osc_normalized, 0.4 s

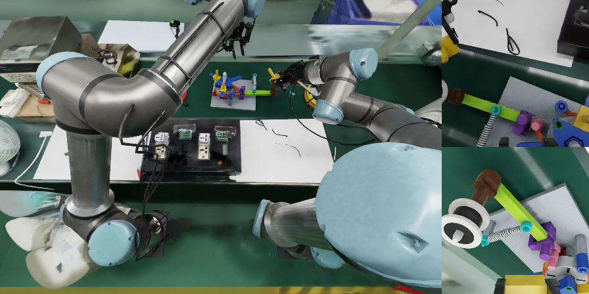R 603 -228 223, 55 44 -71, -75 63 -20, 36. L 686 -66 270, -15 -27 -95, -30 93 -22, 32. Camera 76 1 753, 38 0 -93, 1 -100 0

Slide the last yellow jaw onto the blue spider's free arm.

[0.000, 0.000, 0.000, 0.000, 0.000, 0.000, 1.00, -0.021, -0.046, 0.060, -0.057, -0.010, -0.094, 0.26]
